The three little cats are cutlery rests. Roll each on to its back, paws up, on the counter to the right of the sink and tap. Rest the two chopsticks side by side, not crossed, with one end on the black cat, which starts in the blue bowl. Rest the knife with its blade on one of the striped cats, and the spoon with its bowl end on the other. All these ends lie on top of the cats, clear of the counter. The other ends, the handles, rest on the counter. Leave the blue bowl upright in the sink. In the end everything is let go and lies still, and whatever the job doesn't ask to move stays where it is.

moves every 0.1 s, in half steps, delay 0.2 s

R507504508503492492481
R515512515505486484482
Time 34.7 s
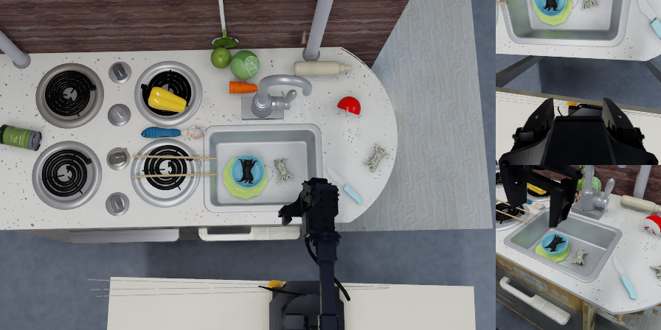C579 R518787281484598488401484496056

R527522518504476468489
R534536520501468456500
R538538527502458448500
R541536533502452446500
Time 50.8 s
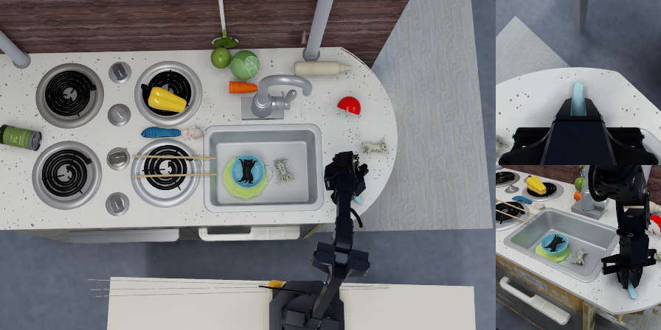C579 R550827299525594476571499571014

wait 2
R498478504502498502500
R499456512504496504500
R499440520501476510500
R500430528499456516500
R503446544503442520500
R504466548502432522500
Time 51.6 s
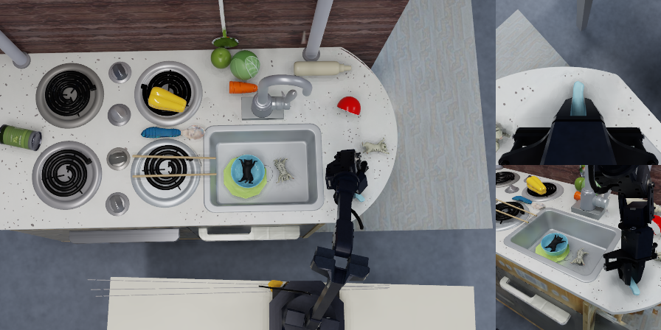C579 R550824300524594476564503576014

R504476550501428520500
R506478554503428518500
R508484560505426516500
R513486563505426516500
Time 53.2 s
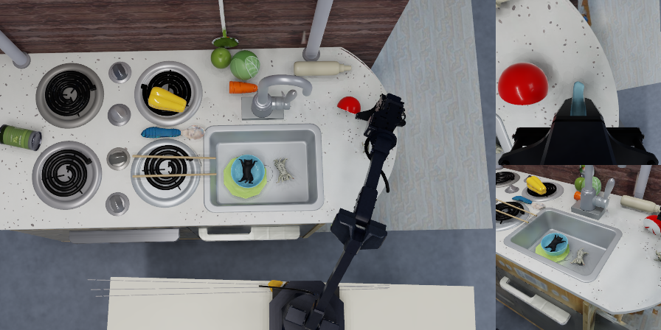C579 R562822337502599514401500512014

R500516502502492502500
R498506504
R498500504
hold
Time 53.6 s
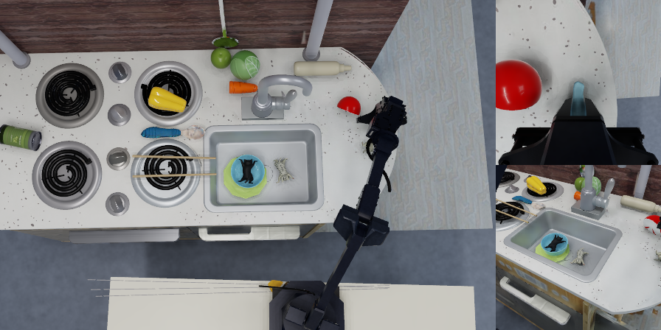C579 R563826338501599516400500503014

hold
hold
hold
hold
hold
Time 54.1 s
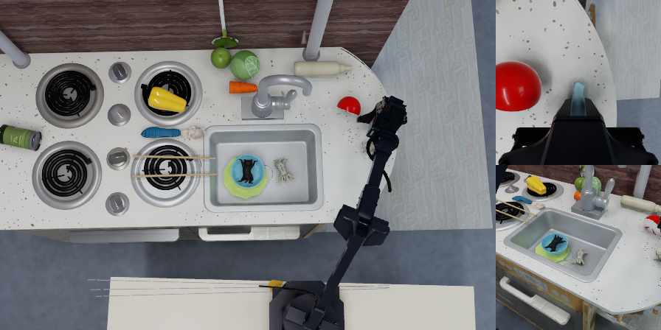C579 R563826339500599516400500502014

R498500500500498500521
R498500500500498500521
R498500500500500500515
R498492504
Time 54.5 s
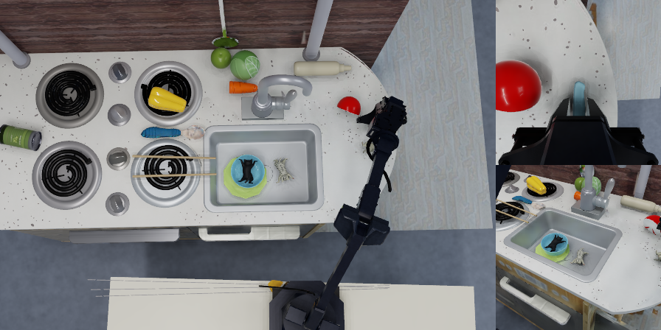C579 R563827338500599516400499501026

R500492502
R500494502
hold
R498472504502496496500
R496448506501492492500
R476448498497474480500
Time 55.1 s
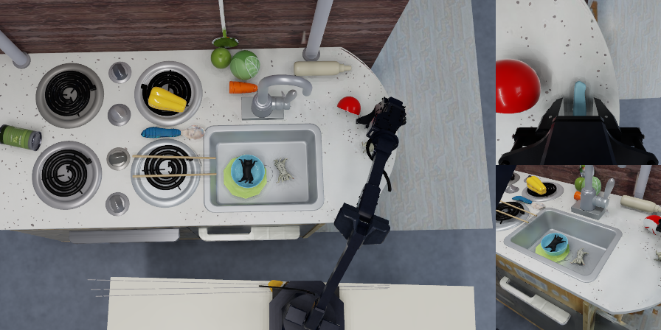C579 R563828338500599515400499501034

R459460485492458469500
R434480481489440465500
R424494479487432461500
R428498479489430461500
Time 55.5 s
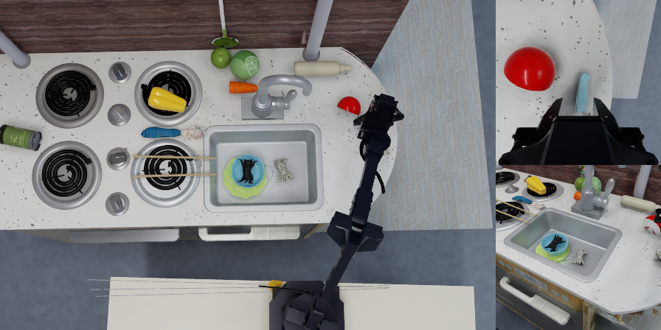C579 R560820336512598514402514483034

R428498481489426463500
R430498481489426465500
R430500481489426465500
R430502481490424467500
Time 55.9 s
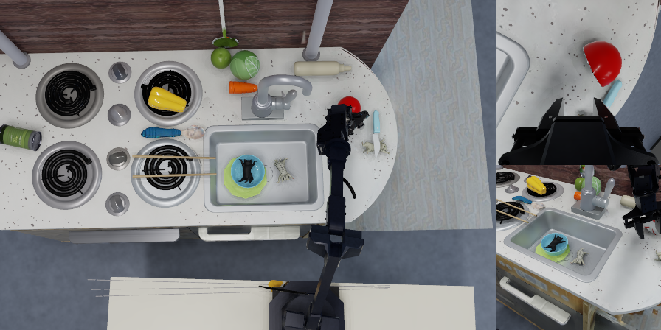C579 R547820332531594516429534439034

R430502481490424469500
R430502481492424471500
R432504479492424473500
R430504479490422473500
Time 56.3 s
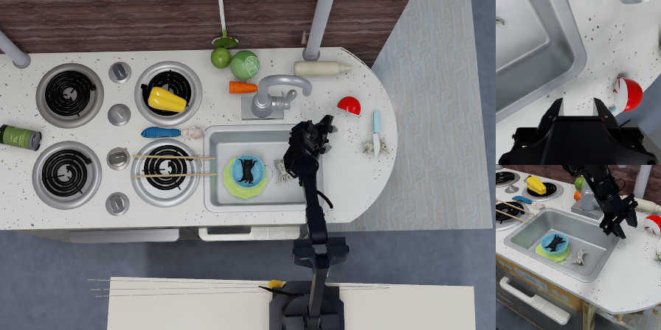C579 R535820328542586529478540411034

R432506479490422473500
R430506479492422475500
R430508477492422477500
R430508477492422477500
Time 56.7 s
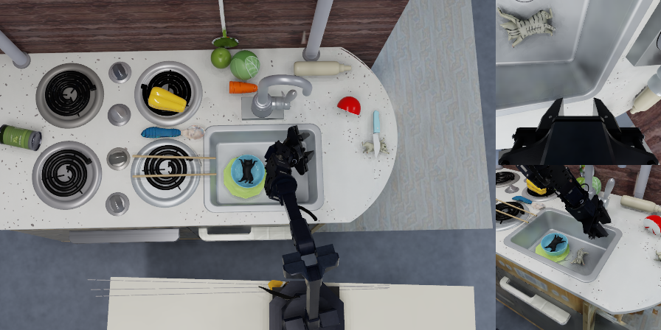C579 R523821324538581545534533412034

R430510475492422477500
R428508475492422477500
R430510475492422478500
R428516473492420478500
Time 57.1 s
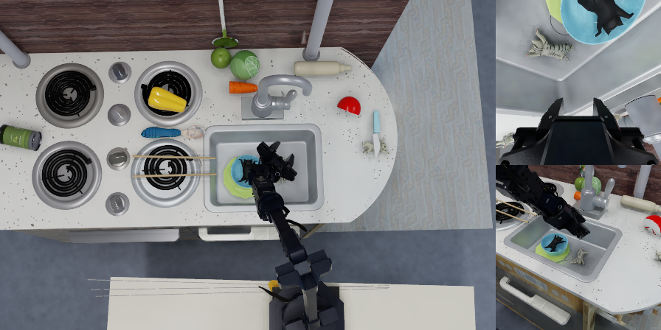C579 R510823320524578558579519442034

R432524471492422478500
R444530476495440482500
R459534481495458488500
R479534487496480494500
